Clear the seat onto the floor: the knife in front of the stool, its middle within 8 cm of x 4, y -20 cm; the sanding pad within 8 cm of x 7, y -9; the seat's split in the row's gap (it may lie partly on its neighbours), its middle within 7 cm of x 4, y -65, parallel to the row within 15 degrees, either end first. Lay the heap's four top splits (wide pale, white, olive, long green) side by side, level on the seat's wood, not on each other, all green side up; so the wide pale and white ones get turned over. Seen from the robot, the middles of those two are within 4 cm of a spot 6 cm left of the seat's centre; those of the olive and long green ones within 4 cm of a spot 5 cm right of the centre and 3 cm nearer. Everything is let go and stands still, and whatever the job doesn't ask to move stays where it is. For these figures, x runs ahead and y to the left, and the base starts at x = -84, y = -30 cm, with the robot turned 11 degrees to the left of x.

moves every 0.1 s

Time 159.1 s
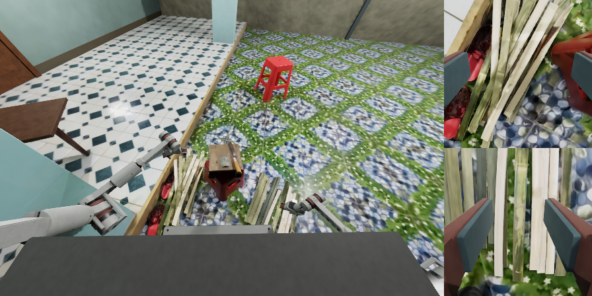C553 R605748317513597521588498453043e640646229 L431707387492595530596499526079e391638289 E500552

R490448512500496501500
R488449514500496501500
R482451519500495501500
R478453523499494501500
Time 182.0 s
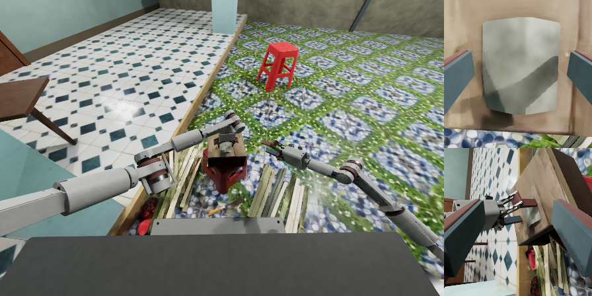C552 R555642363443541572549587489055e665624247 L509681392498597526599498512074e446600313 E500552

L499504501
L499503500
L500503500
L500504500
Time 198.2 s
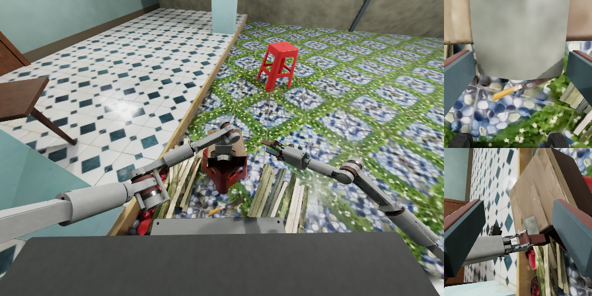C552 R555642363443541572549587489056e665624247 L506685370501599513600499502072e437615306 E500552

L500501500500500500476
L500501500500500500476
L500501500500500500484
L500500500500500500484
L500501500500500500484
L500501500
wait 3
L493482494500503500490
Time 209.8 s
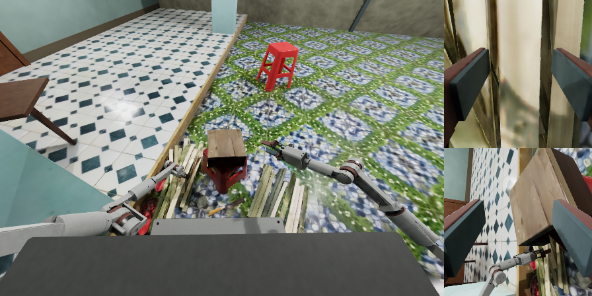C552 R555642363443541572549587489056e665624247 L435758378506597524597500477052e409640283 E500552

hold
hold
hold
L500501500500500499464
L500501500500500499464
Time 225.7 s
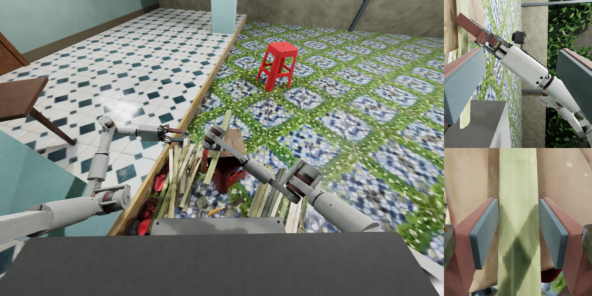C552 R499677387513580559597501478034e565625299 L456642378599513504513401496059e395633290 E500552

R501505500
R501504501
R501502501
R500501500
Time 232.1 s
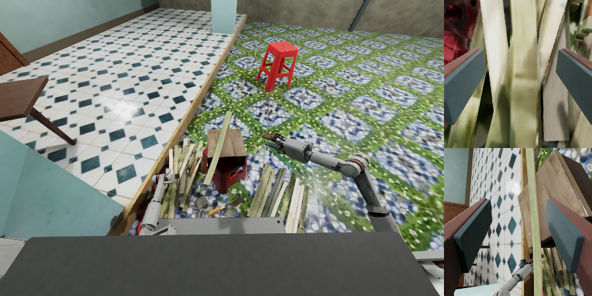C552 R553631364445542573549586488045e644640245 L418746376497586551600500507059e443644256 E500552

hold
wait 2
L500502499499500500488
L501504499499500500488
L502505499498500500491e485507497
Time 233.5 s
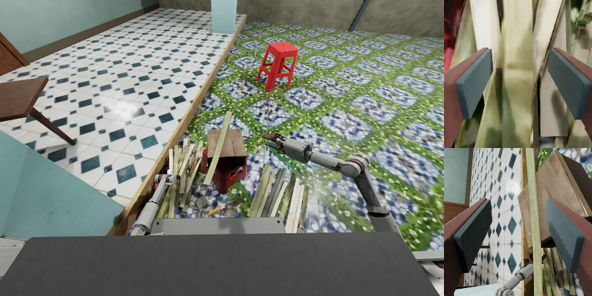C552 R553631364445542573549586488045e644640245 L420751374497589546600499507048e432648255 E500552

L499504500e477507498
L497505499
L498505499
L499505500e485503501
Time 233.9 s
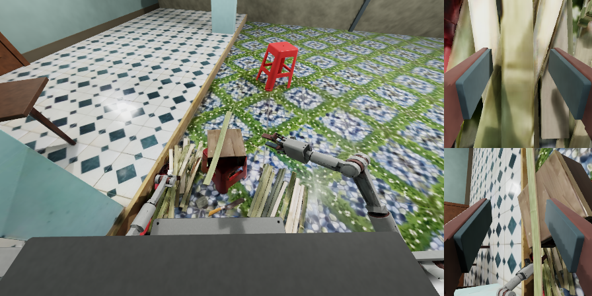C552 R553631364445542573549586488045e644640245 L420752375497588547600499507048e426649255 E500552

L499505500e481504501
L497504501
L499505500
L499504500
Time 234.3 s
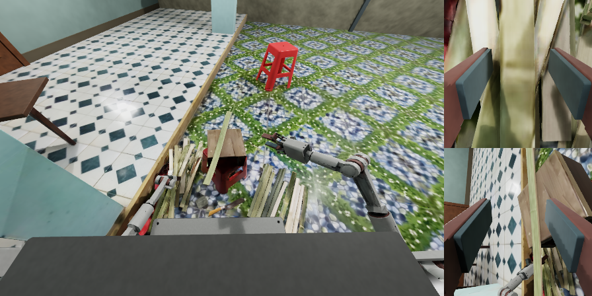C552 R553631364445542573549586488045e644640245 L420754374498588547600499507048e421650255 E500552

L499504500e486502502
L499502500e486502502
L498501500
hold
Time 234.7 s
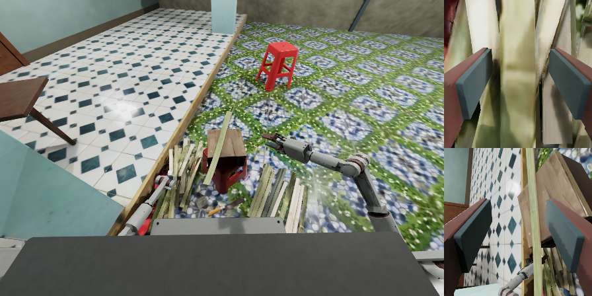C552 R553631364445542573549586488045e644640245 L420754375497588547600499507048e418651255 E500552

hold
hold
L499500500500499500464
L500500500500499500464
L500500500500500500475
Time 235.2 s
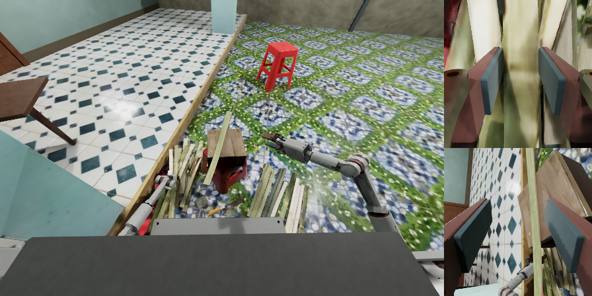C552 R553631364445542573549586488045e644640245 L419754375497588547600500507030e418651255 E500552

L500501500500500500482
L500501500500500500483
L500500500500500500483
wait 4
L501498500
L502496500
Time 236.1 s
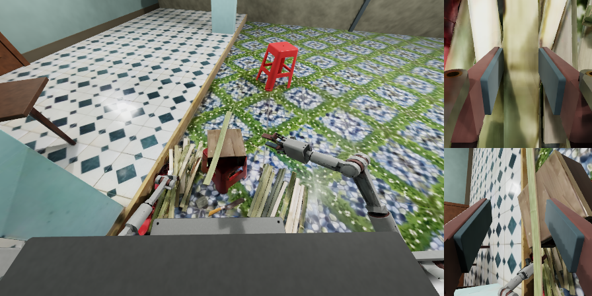C552 R553631364445542573549586488045e644640245 L419754375497588547600500507030e418651255 E500552

L507497500
L511499501e495501502
L514500501e493501503
L513500501
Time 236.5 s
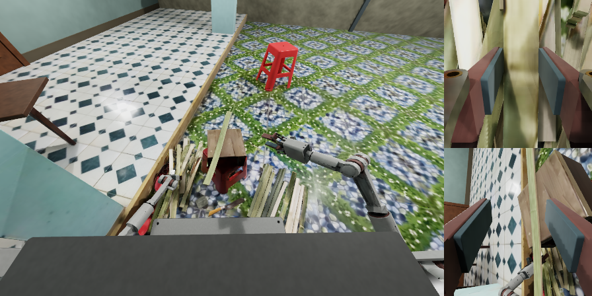C552 R553631364445542573549586488045e644640245 L424753375497588547600499507029e418651256 E500552

L509500500
L510500500
L513501501e496500504
L509501501e491501504
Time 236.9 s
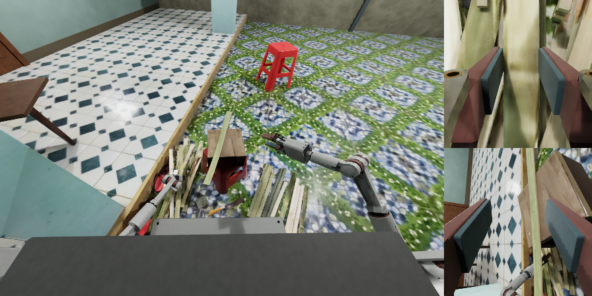C552 R553631364445542573549586488045e644640245 L430753375498588547600499508029e418650256 E500552

L505495501
L508490500
L508473512
L507457523e492497515
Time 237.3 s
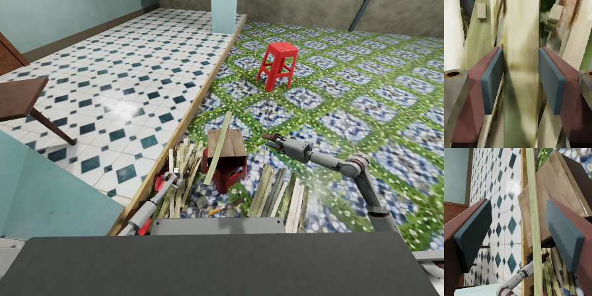C552 R553631364445542573549586488046e644640245 L431748376497589545600500508029e418650257 E500552

L508450528500503500490e488496521
L508450526499505500490
L511449525499506500490
L513449525499507500490
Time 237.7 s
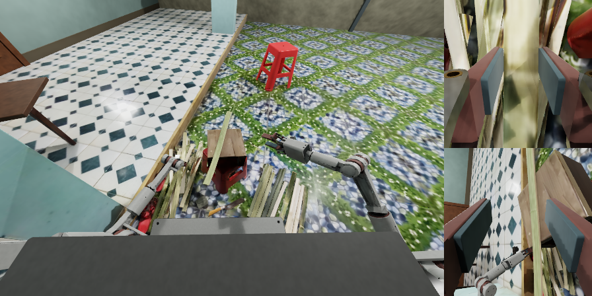C552 R553631364445542573549586488046e644640245 L436724388500590544600500500029e415647267 E500552

L513450524498507500490
L513449525498507500490e492485535
L515449524499506500490e493484535
L516449522499506501490
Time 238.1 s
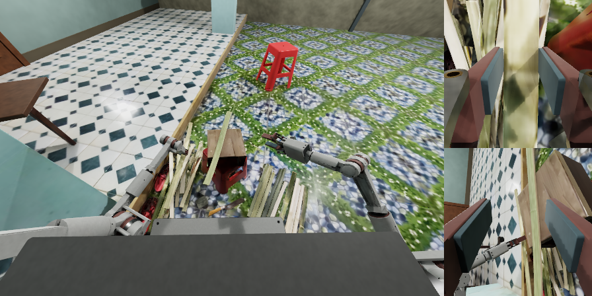C552 R553631364445542573549586488046e644640245 L441706396504591541600500491029e413642279 E500552

L522450519499506500490
L526450517500505499490
L530453513500504500490
L534455511499504500490e509478529
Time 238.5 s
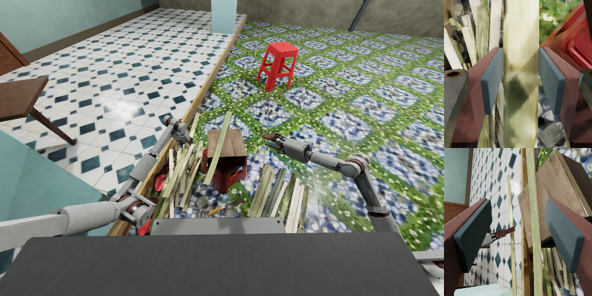C552 R553631364445542573549586488046e644640245 L453683402507592538599499483029e418633292 E500552

L538456508499503500490e509477528
L536457507500503500490
L540458505
L540459504500502500490
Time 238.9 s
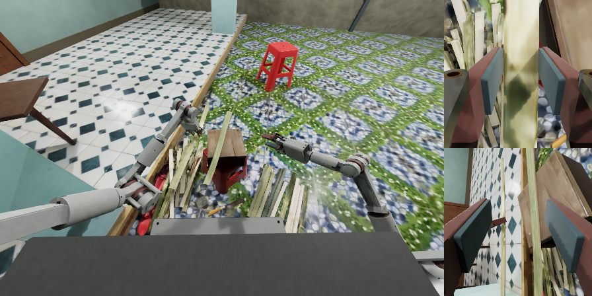C552 R553631364445542573549586488046e644640245 L468666405509593537598499479029e424623302 E500552

L541459504e513470525
L540459504500502500490e509467526
L521475504
L506492502
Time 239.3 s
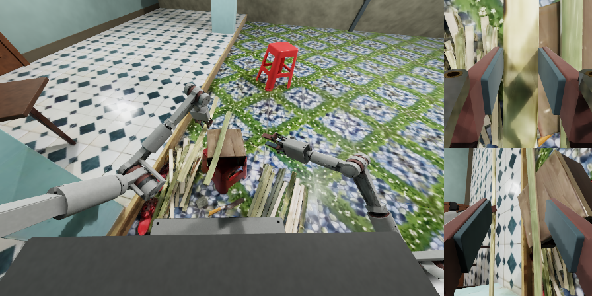C552 R553631364445542573549586488046e644640245 L481653406510593537597499477029e429613310 E500552

hold
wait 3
L509503500e502498501
L531509498500502499490e509492504
L555518495500503499490e516484507
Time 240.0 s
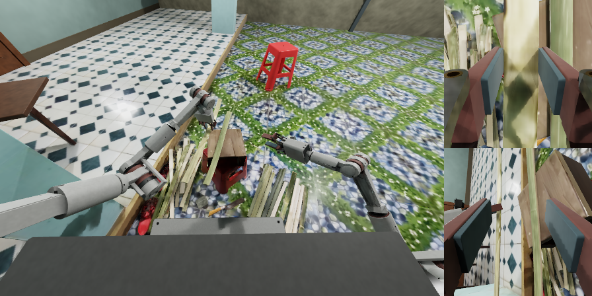C552 R553631364445542573549586488046e644640245 L490657406511593536597498476029e431610311 E500552

L568525492500503500490e523476509
L565529491e527472509
L554529493501499501490e527471508
L538526497501497501490e525473506
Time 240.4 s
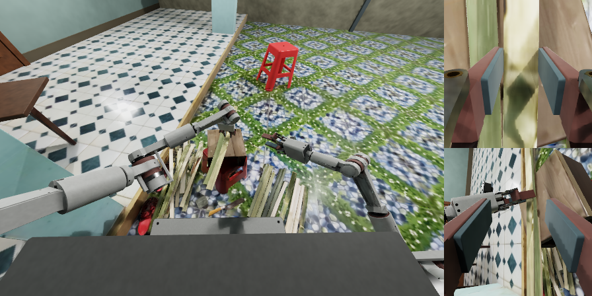C552 R553631364445542573549586488046e644640245 L514667403511593536597498475029e440601314 E500552

L522519502502497501490e520478503
L511509503502498501490e512487502
L504503501e505495500
hold
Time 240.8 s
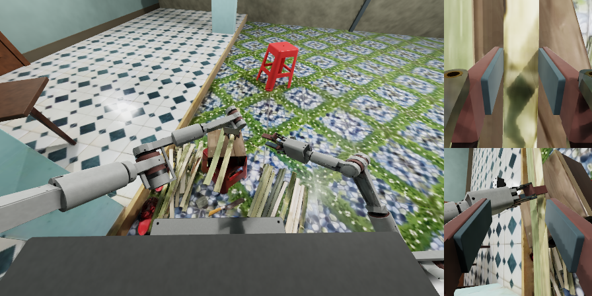C552 R553631364445542573549586488046e644640245 L520673403509592538598499478029e446595315 E500552

hold
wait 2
L500503500
L500504500
L499505500
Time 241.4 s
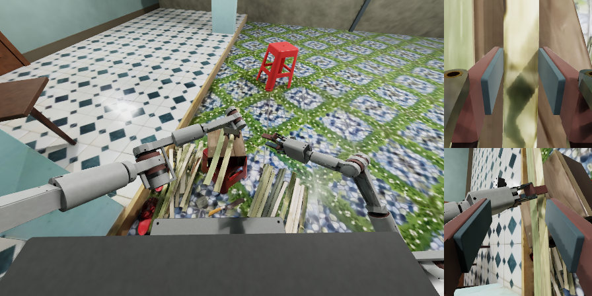C552 R553631364445542573549586488046e644640245 L520673403509592538598499478029e446595315 E500552

L500505500
L500505500
L499504501
L500504500
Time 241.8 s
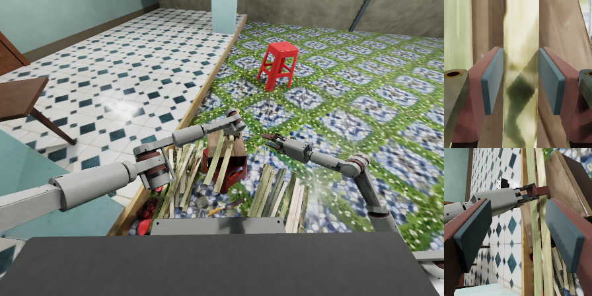C552 R553631364445542573549586488046e644640245 L520675403509592538598499478029e446594315 E500552

L500505500
L500505500
L499504500
L499504500
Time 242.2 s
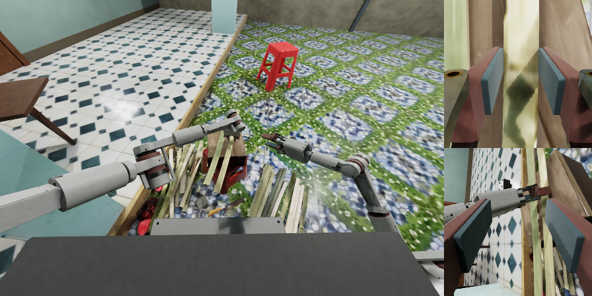C552 R553631364445542573549586488046e644640245 L520677403509592538598499478029e446594315 E500552

L500505500
L500503500
hold
hold
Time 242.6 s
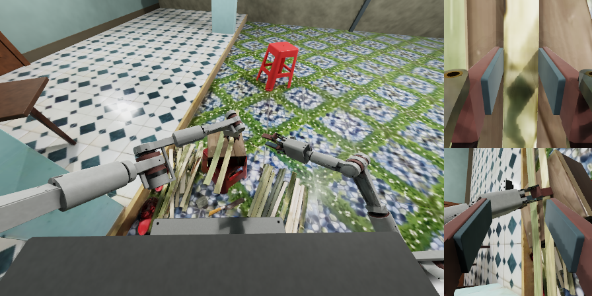C552 R553631364445542573549586488046e644640245 L520678403509592538598499478029e446594315 E500552

hold
L500501500500500500514
L500501500500500500513
L499501500500500500511
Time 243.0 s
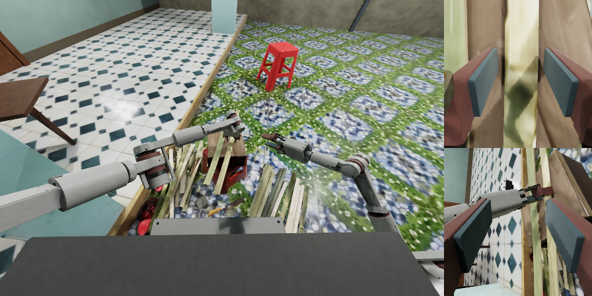C552 R553631364445542573549586488046e644640245 L520678403509592538598499478040e446594315 E500552

hold
hold
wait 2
L494481498
L487461495
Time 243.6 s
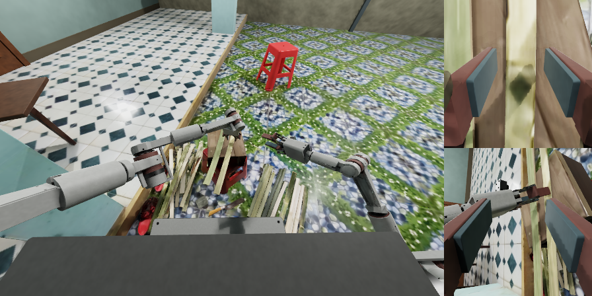C552 R553631364445542573549586488046e644640245 L518672402509592538598499478040e442595316 E500552

L474462492
L463470487501499500500e460532497
L458474485e462535492
L462476483500499498500
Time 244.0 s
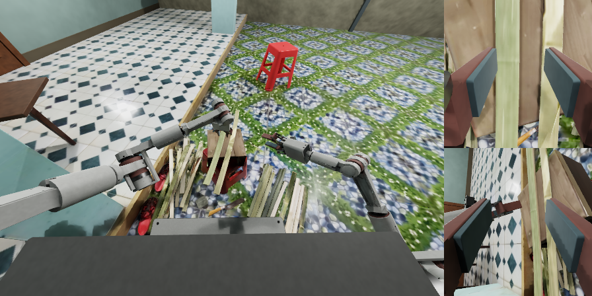C552 R553631364445542573549586488046e644640245 L506660397509592538598500479040e429603317 E500552

L460474485
L459473485501499500500
L459473485e472517493
L460474484501500500500e476517491
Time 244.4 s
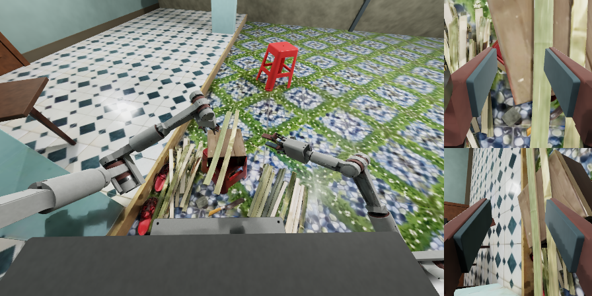C552 R553631364445542573549586488046e644640245 L487646389509591540598500480040e414609315 E500552

L479486491
L494497499
hold
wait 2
L499506501e498505497
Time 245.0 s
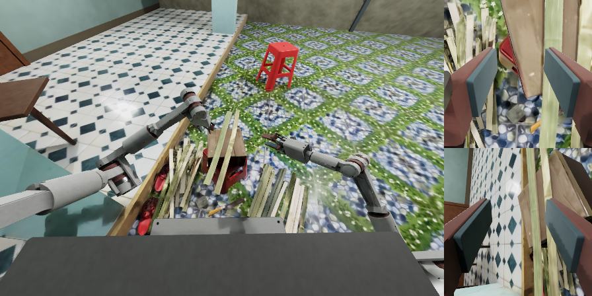C552 R553631364445542573549586488046e644640245 L483643388509591540598499480040e410610314 E500552

L495522504499500497500e494515490
L489543506499499495500e488528480
L479564507498497494500e483538469
L470581505498497494500e480544459
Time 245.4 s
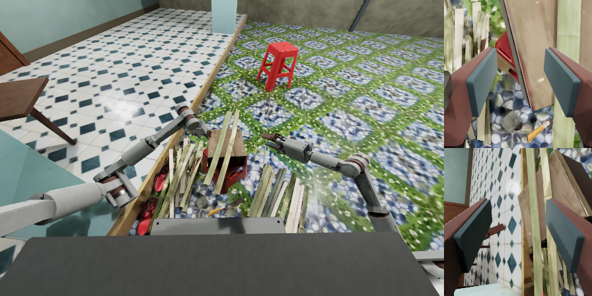C552 R553631364445542573549586488046e644640245 L478663391516590540598491481040e405623304 E500552

L458595499498497495500e477547449
L446605490499497497500e475547440
L435609480500496499500e473543433
L428609468501497501500e473537429
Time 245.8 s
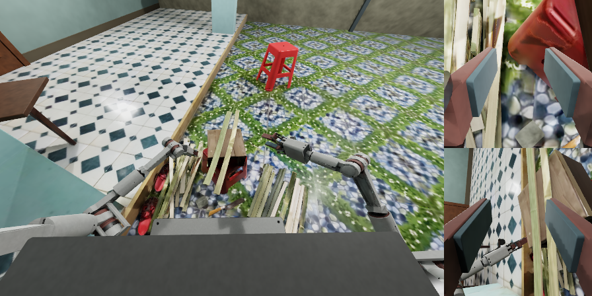C552 R553631364445542573549586488046e644640245 L459700389519589542598487485040e397640283 E500552

L423603457501498504500e475530428
L423593449501499506500e477522432
L429579446501501506500e479515438
L438563449500502506500e483509448
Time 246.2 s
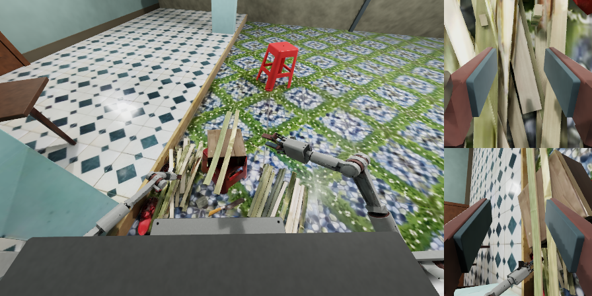C552 R553631364445542573549586488046e644640245 L425741368512589545599495484040e387650253 E500552

L453544459500501505500e488505462
L472526473500500503500e493502477
L489510489e497501492
L498502498
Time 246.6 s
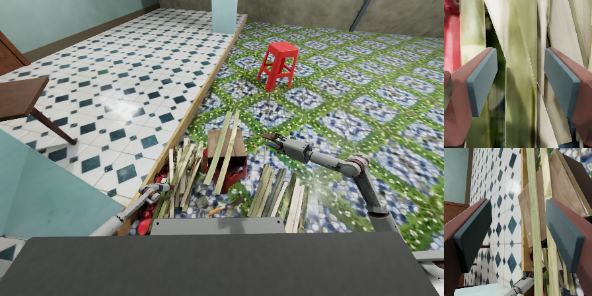C552 R553631364445542573549586488046e644640245 L415751359508589545599499484040e384651243 E500552

hold
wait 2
L500502500500501500508
L500504500500501500508
L500504501500500501506
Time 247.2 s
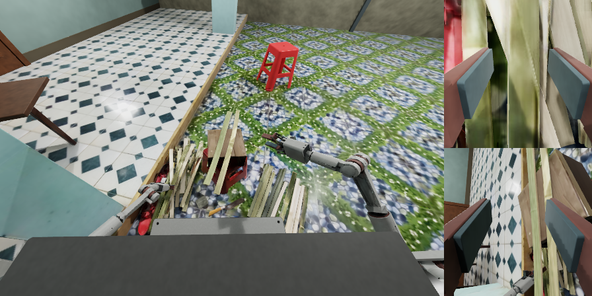C552 R553631364445542573549586488046e644640245 L415751359508589545599499483047e384651243 E500552

L500505500
L501505500
L501505500
L501504501
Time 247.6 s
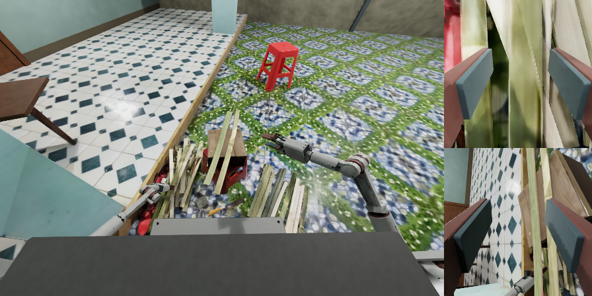C552 R553631364445542573549586488046e644640245 L415753359508589545599500483048e384651244 E500552

L501504500
L500505500
L500505500
L501504500
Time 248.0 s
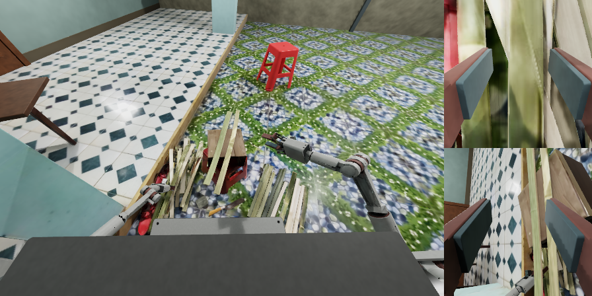C552 R553631364445542573549586488046e644640245 L415755359508589545599500483048e385651245 E500552

L501504500
L500505501
L500505501
L501504500
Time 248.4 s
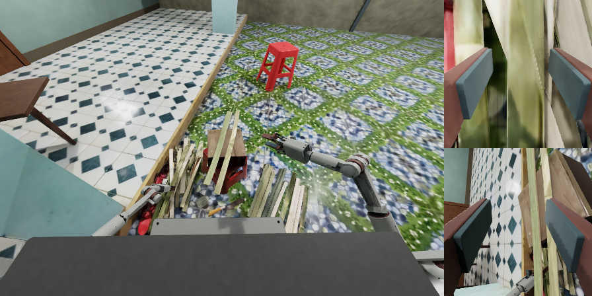C552 R553631364445542573549586488046e644640245 L415756360508589545599500483048e386651245 E500552

L501504500
L501505500499501500500
L500503500
hold
